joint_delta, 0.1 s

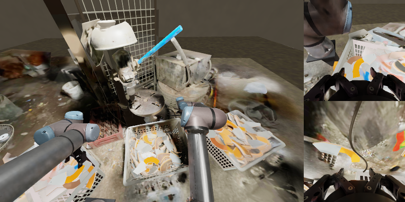R joints 86 -19 55 -96 -112 -212, 677 -326 82, -51 -34 -79, 55 -83 0, 87. L joints 91 -97 131 -91 -80 12, 211 488 362, -53 16 -83, 25 97 3, 88. Camera 76 5 1016, 72 5 -69, 5 -100 -3

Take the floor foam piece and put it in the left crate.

R502505499495498497501
